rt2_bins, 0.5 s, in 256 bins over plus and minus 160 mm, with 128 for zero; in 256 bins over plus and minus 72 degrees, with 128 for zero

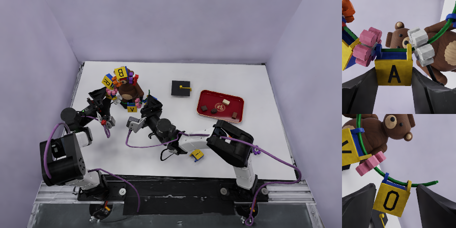R 339 114 195, 80 60 5, 19 -33 93, 56. L 369 281 222, 67 -74 7, -11 -19 -97, 43. Camera -172 12 949, 52 0 -86, -1 -100 0

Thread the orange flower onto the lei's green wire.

0 100 104 121 127 129 128 91 128 128 128 128 128 128 255
